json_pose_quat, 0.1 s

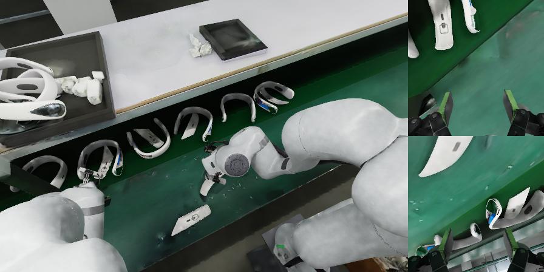R 450 -161 131, 55 -17 -82, 58 78 23, 77. L 489 373 100, 37 -14 -92, -61 -79 -12, 77. Camera 84 86 952, 48 -23 -85, -43 -90 0
{"right": {"position": [0.450, -0.161, 0.131], "rotation": [0.301, 0.330, 0.895, 0.016], "gripper": 0.077}, "left": {"position": [0.489, 0.373, 0.100], "rotation": [0.005, 0.923, -0.327, 0.203], "gripper": 0.077}}

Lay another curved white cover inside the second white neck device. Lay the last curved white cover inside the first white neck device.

{"right": {"position": [0.449, -0.162, 0.129], "rotation": [0.300, 0.330, 0.895, 0.016]}, "left": {"rotation": [0.004, 0.923, -0.326, 0.203]}}
